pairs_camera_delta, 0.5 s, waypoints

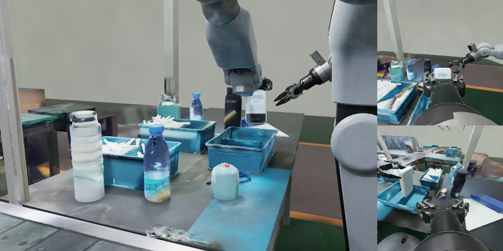R 344 -89 1359, -80 54 27, 17 -22 96, 102. L 239 -131 1204, 31 3 95, 95 0 -31, 74. Camera 352, 0 -98 -20

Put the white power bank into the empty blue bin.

L: position x=+33 y=+48 z=+34 rotation rx=+5.4 ry=+4.5 rz=+2.8 grip=-41
